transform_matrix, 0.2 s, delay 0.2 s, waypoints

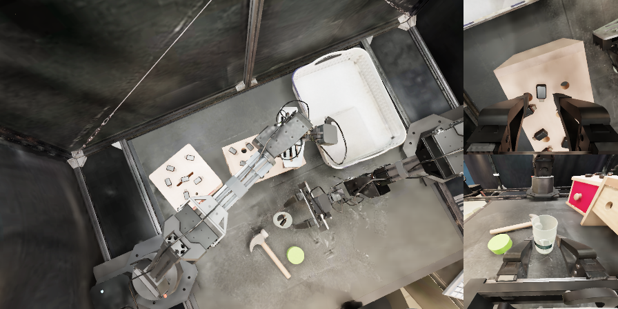R -6 69 38, -2 97 -25, 100 2 0, 46. L 190 8 152, 0 0 -100, -93 36 0, 31. Camera 77 207 1058, 15 -7 -99, -40 -92 0
right matrix: -0.003 1.000 -0.019 -0.006 0.249 0.019 0.968 0.069 0.969 -0.002 -0.249 0.038; gripper: 0.046
left matrix: -0.356 -0.934 0.003 0.190 -0.934 0.356 0.003 0.008 -0.004 -0.001 -1.000 0.152; gripper: 0.031

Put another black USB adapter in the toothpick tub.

right matrix: -0.001 1.000 -0.014 -0.006 0.265 0.014 0.964 0.067 0.964 -0.003 -0.265 0.034; gripper: 0.001
left matrix: -0.359 -0.933 -0.002 0.190 -0.933 0.359 0.011 0.008 -0.009 0.006 -1.000 0.140
